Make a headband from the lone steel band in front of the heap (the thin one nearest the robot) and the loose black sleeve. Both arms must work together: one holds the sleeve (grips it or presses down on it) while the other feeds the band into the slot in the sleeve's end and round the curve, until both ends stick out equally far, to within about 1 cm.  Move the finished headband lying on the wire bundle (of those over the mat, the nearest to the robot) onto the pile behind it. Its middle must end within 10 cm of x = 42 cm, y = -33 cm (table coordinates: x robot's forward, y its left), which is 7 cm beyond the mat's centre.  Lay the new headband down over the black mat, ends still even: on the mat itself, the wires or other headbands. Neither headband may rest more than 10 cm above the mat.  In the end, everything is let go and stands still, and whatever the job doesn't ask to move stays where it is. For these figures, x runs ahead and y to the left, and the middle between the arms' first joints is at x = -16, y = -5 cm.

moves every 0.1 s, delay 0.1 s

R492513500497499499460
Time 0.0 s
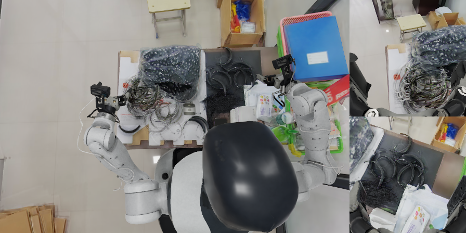C581 R609734340470557576593498538121e655734228 L441728321516526595599498484120e466757206

R484526500494497497460
R483528501494497497460
R483527501494497497462
R482529501493497497474
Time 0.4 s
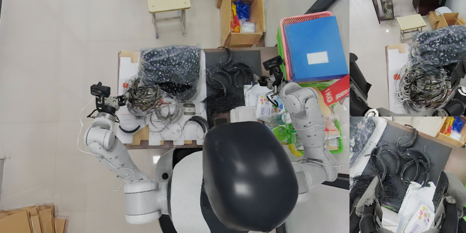C581 R603743340470564571591498541070e655733231 L441728321516526595599498484120e466757206

R484528501494497497488
R483528501494497497500
R481530501493497497500
R482527501494497497500
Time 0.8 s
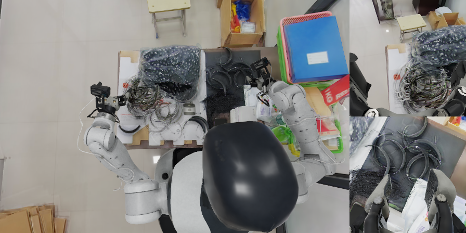C581 R596755340470571563589497545051e654734236 L441728321516526595599498484120e466757206

R482527501494497497500e493502515
R481529501493497497500e492503517
R482527501494497497500
R482527501494497498500
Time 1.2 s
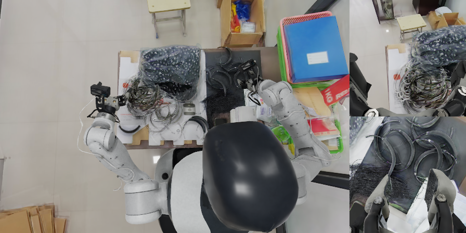C581 R589767340471578555587497549051e650736242 L441728321516526595599498484120e466757206

R481528501494496497500
R483526501494497497500
R489515500496498499500
R491512501497499499500e498497509
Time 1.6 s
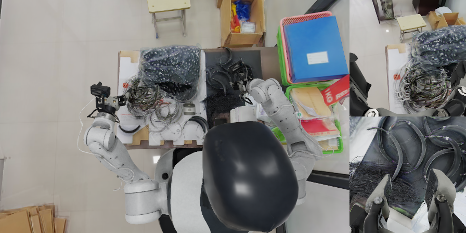C581 R582778340472583547585498553051e644739247 L441728321516526595599498484120e466757206

R491513501497499499500e498496510
R493513501497498498500
R493510501
R493508500498499499500
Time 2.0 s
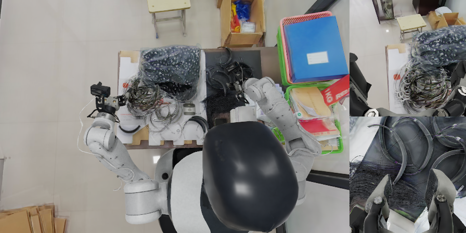C581 R579783341473586543584499555051e643739250 L441728321516526595599498484120e466757206

R495506500
R496505501
R496505501499499500500e501495506
R496505500e501494507
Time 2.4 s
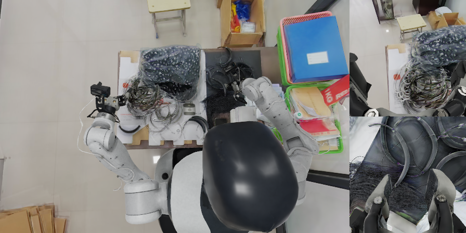C581 R577785340473587541583500556051e641739252 L441728321516526595599498484120e466757206

R499505501499500498500
R499504501
R498501501
hold
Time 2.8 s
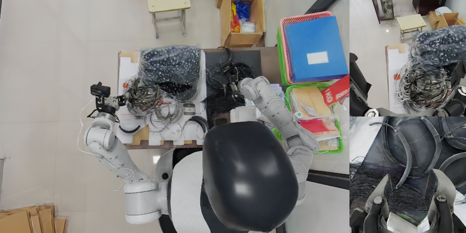C581 R576787340473588540583499556051e641738254 L441728321516526595599498484120e466757206

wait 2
R499507502494500497490
R498514504489500493490
R495514507488500492494
R495513507488500492500
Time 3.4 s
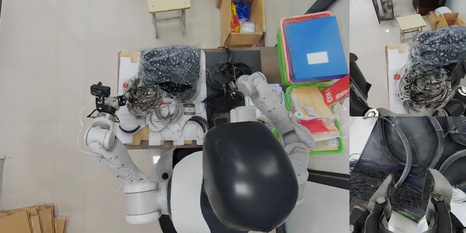C581 R576791341480593530583500556042e636738259 L441728321516526595599498484120e466757206

R495513507488500491500e477485533
R496514507488500491500e477481534
R498513509488500491500
R497513507489500492500
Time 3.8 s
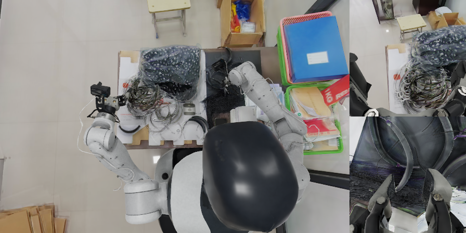C581 R575798343492599512583500556042e626734271 L441728321516526595599498484120e466757206

R496508504493500495500
R499507502496500497500e493487512
R501508501e499487510
R504507503
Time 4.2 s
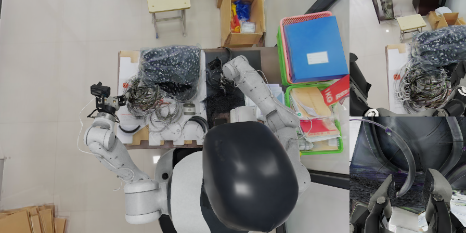C581 R573802344498600503583500556042e618730278 L441728321516526595599498484120e466757206

R503507501499500499500
R500506500
R499506500499500499500e497491506
R499506500e498489507
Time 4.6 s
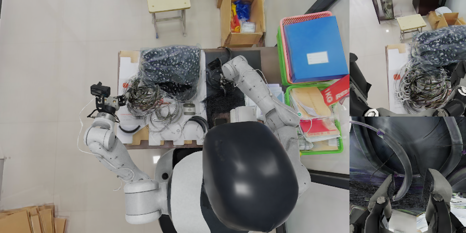C581 R574805344499600501583500556042e617729279 L441728321516526595599498484120e466757206

R503504502499500498500
R503502502499500499460
R500500500500500500460
R499499500500500501474
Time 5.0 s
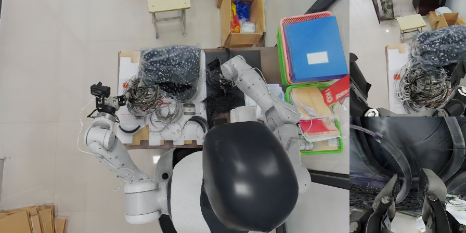C581 R574806344501600500583499556019e616726281 L441728321516526595599498484120e466757206

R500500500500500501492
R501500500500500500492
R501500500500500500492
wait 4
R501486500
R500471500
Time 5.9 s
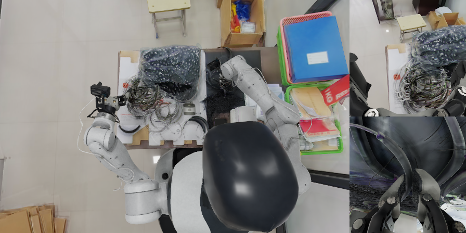C581 R574805344501600500583499556010e617726281 L441728321516526595599498484120e466757206

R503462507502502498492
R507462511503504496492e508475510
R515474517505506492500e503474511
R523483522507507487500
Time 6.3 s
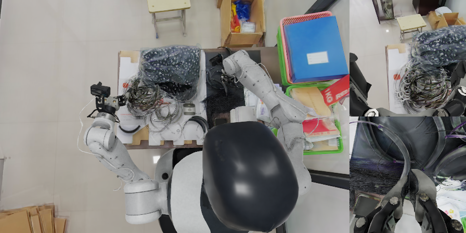C581 R576792346505600502585495552000e620720283 L441728321516526595599498484120e466757206

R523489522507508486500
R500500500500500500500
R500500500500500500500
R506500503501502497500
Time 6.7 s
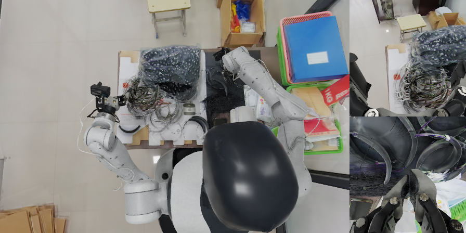C581 R582789351516599507587483547000e618716285 L441728321516526595599498484120e466757206

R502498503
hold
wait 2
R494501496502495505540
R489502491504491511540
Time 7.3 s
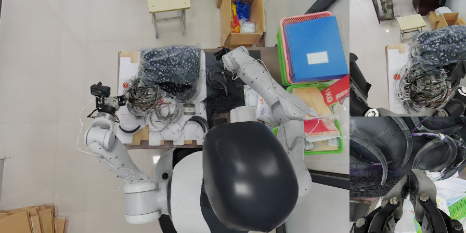C581 R582789352516598508587482547006e619715285 L441728321516526595599498484120e466757206

R490504489503490512540
R492503490503492510520e524496491
R492502492502494508507e519492494
R499500496502496503500
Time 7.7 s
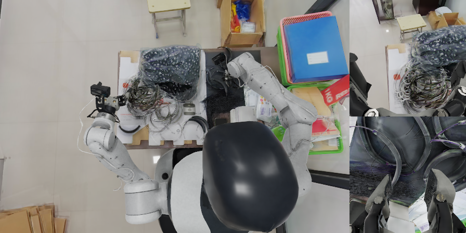C581 R577790348499599514582493557050e628716281 L441728321516526595599498484120e466757206

R498500497502497503500
R497501496501496504500
R497502495501496505500
R496501496502496505500e510495496
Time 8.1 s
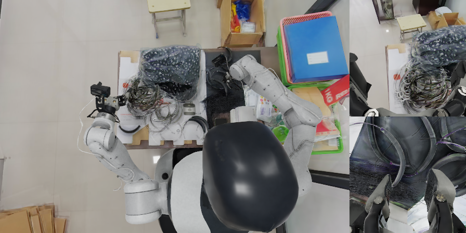C581 R576790347493598516579496561050e632715280 L441728321516526595599498484120e466757206

R496502495501496505500e510494497
R498500497501497503500
hold
hold
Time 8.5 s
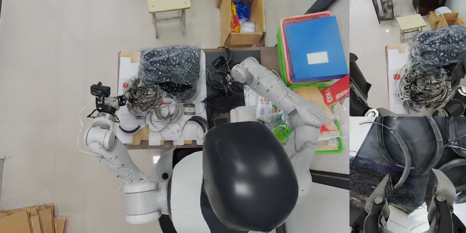C581 R574790346487598517576499565050e635714278 L441728321516526595599498484120e466757206

hold
hold
R501513499496501497491
R501524498492502493491
R499519497493501495494
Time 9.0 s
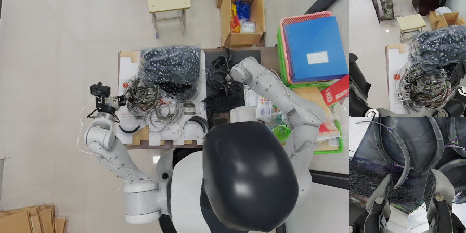C581 R575793346490599514577499564045e633715279 L441728321516526595599498484120e466757206

R498516498495501496500
R501517499495501495500
R500518498494501495500
R501514499496501496500
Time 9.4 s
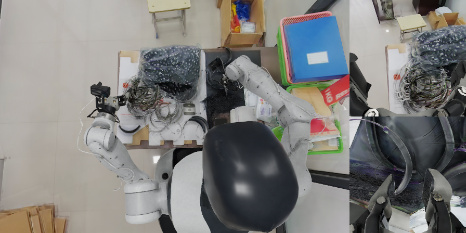C581 R575800345496600506577499563042e625716283 L441728321516526595599498484120e466757206

R500511499497500498500e489496506
R500510499e492495505
R502506502
R500505501500500498500
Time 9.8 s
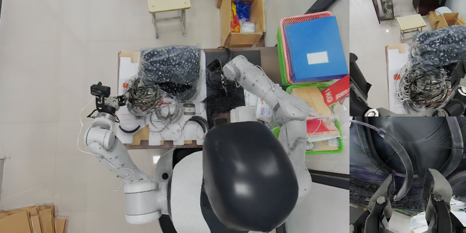C581 R575805344499600502578500563042e621716285 L441728321516526595599498484120e466757206

R499506500
R499507500499500499500
R501507500
R500504499499500499460
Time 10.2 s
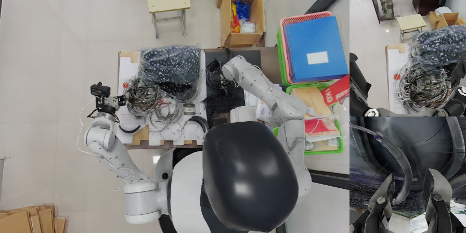C581 R575807345500600501578499563042e619717285 L441728321516526595599498484120e466757206

R500502499499500500460e498496502
R499501499500500500474
R501499502501500499491
R501500501500500499491
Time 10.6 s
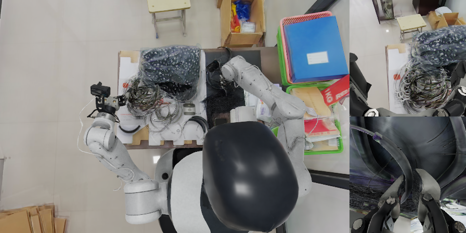C581 R574807344500600500578500563011e618716285 L441728321516526595599498484120e466757206

R501500501500500499491
hold
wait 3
R501484501
R501468501
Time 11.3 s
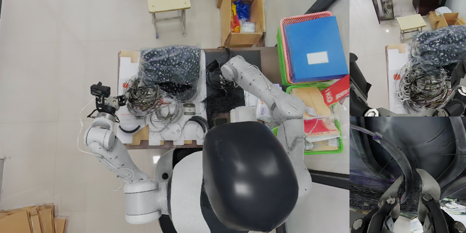C581 R575807344501600500578499563011e618715286 L441728321516526595599498484120e466757206

R504461507503503499491
R508463512505506496491
R514474516506508492491
R517484519507510490491
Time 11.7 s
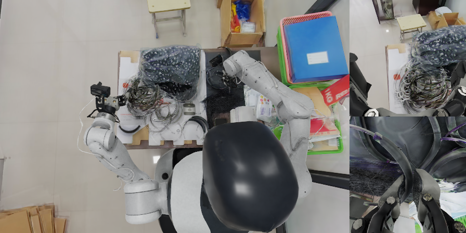C581 R578793347507600504582492557011e621709287 L441728321516526595599498484120e466757206

R518490519507511490491e490485507
R518490520508511490491e488484507
R522491524508510489491
R521495524507509490491
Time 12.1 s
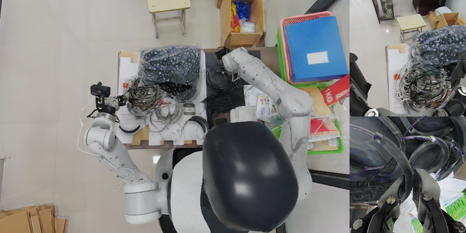C581 R586789355523597512587474541010e618705289 L441728321516526595599498484120e466757206

R514498515504506494491
R509504510501502498491
R509508510
R509510509e491500502
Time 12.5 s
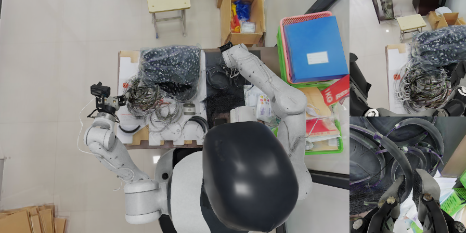C581 R592789362531594515587465534010e613704290 L441728321516526595599498484120e466757206

R507509507e491499502
R507504507
R504503505
R502505503
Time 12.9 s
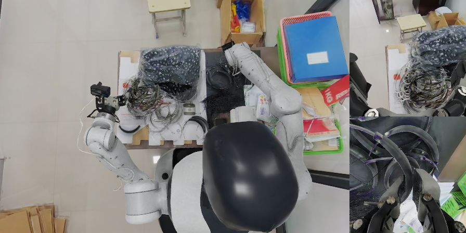C581 R596792365531594515587465534010e610705291 L441728321516526595599498484120e466757206

R502506503
R502505503
R502504502500501500491
R501504501
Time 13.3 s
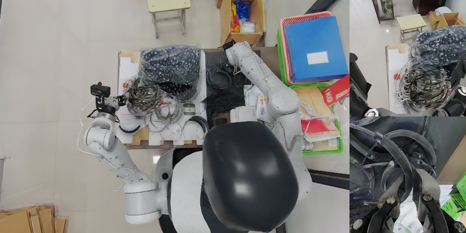C581 R597793367532594515587465533010e608706291 L441728321516526595599498484120e466757206

R499503500
R498502500
R498502500
R498502499
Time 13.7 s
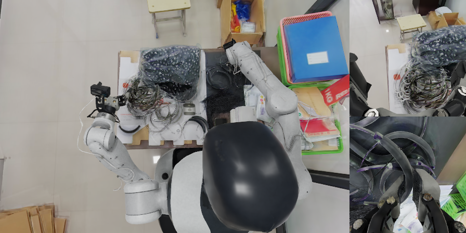C581 R598793367532593515588465533010e607707291 L441728321516526595599498484120e466757206

R498502499
R498502499
R498502499
R498501499
R498501499
R498501499
R498501499
R498501499
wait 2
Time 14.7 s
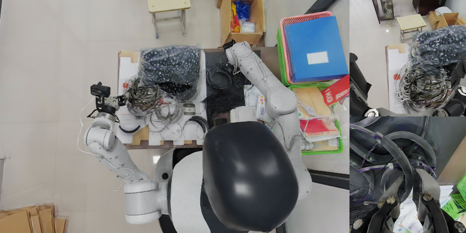C581 R598794367532594515588465533010e607707291 L441728321516526595599498484120e466757206

hold
R500502500
R500503500
R500504500
R500504500
R501504500
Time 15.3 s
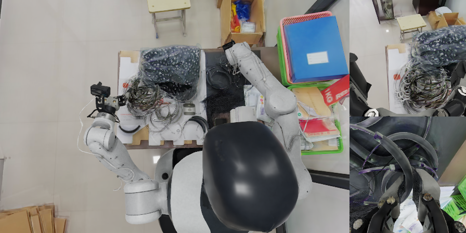C581 R597795367532594515588465533010e606708291 L441728321516526595599498484120e466757206

R501503500
R501503500
R500504500
R500504500
